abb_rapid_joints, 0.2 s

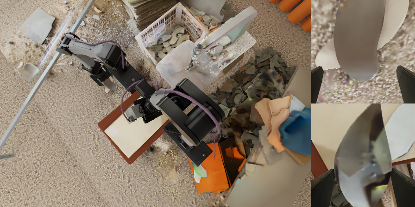R joints 91 102 30 -11 -20 -75, -28 -1 -69, -34 12 -93, 24 97 4, 66. L joints 114 198 87 28 4 22, -98 448 -447, 1 14 -99, 100 2 1, 87. Camera -91 -108 747, 12 13 -98, 74 -68 0
T_ROB_R: MoveAbsJ [90.7,101.8,29.8,-10.7,-19.9,-74.7], vmax, fine, tool0;
T_ROB_R: g_MoveTo 66.1;
T_ROB_L: MoveAbsJ [113.8,197.7,87.1,28.1,3.6,22.2], vmax, fine, tool0;
T_ROB_L: g_MoveTo 86.5;

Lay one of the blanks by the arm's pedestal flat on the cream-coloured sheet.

T_ROB_R: MoveAbsJ [93.3,112.6,25.6,-0.5,-19.5,-77.1], vmax, fine, tool0;
T_ROB_R: g_MoveTo 24.9;
T_ROB_L: g_MoveTo 86.9;
